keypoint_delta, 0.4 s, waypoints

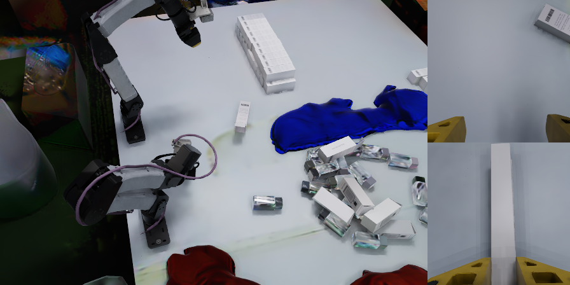R -105 1057 701, 5 70 71, 100 -1 -7, 15. L -66 773 1032, 42 90 13, 30 0 -95, 50. Camera 1086, 0 80 60, 100 0 0

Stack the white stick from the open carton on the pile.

R500498500487499501513499499 L500500500501500496499500504
